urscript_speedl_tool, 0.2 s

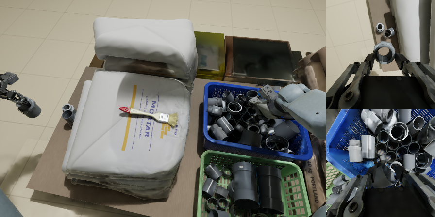R 408 829 447, -12 97 19, 83 0 55, 48. L -594 689 468, 6 98 20, 95 1 -31, 51. Camera 1036, 0 84 54, 100 0 0

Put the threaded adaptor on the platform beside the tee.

speedl(in_tool([0.001, 0.004, 0.015, 0.01, -0.07, -0.09]), a=5) # right
rq_move(154) # right
speedl(in_tool([0.007, -0.011, 0.077, 0.02, 0.00, 0.00]), a=5) # left
rq_move(231) # left
